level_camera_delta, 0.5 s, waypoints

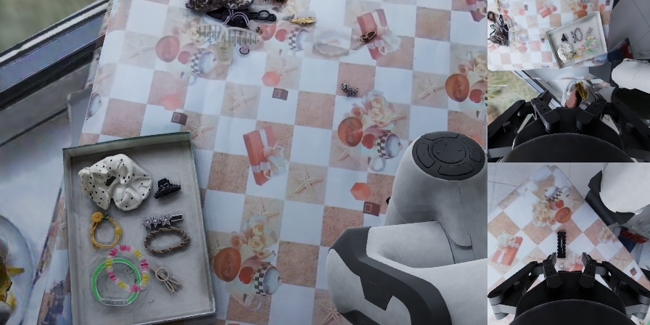R 226 874 140, 8 97 -23, -77 -9 -63, 57. L -334 624 300, -1 100 3, -18 2 -98, 85. Camera 952, 0 94 35, 100 0 0

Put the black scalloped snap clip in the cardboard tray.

R530553493505500500501
